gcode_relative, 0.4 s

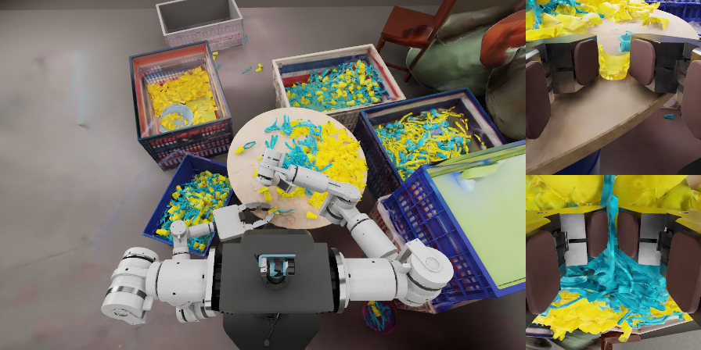R 549 -102 49, 43 -30 -85, 65 76 6, 21. L 380 -1 19, 32 -93 -16, -95 -32 0, 27. Camera -102 27 1354, 46 1 -89, 0 -100 -1

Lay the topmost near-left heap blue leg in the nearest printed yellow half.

T1 G91 G1 X2.1 Y0.8 Z-0.9
T2 G91 G1 X0.0 Y0.0 Z0.0 A0.0 B0.0 C0.0 S26.9
